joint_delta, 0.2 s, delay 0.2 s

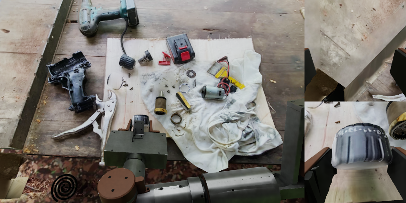R joints -47 106 4 -66 -8 94 100, 395 0 41, 76 -6 -64, -9 -100 -1, 50. L joints -115 -108 74 -120 24 121 -26, 459 443 165, 28 0 -96, 62 -77 18, 72. Camera 226 -21 599, 40 -3 -91, -4 -100 2

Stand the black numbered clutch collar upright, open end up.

R490501511503489495496488
